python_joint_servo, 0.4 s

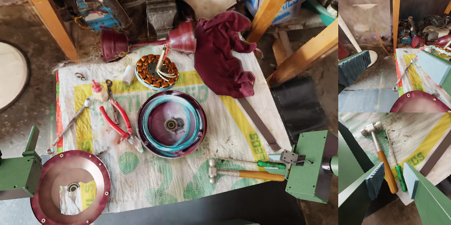R joints 120 -59 -112 -117 57 105 -15, 344 -246 95, 19 34 -92, 86 -51 -2, 33. L joints -70 -86 107 -142 20 56 -17, 464 395 189, 93 -1 -38, 0 -100 2, 86. Camera 287 72 743, 34 -7 -94, -11 -99 4
right.servo_j([2.088, -1.036, -1.949, -2.034, 0.988, 1.836, -0.268])
right.gripper.move(0.033)
left.servo_j([-1.215, -1.500, 1.873, -2.487, 0.350, 0.976, -0.295])
left.gripper.move(0.086)

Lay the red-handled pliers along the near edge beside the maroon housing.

right.servo_j([1.975, -0.873, -1.737, -2.166, 1.056, 1.820, -0.118])
right.gripper.move(0.034)
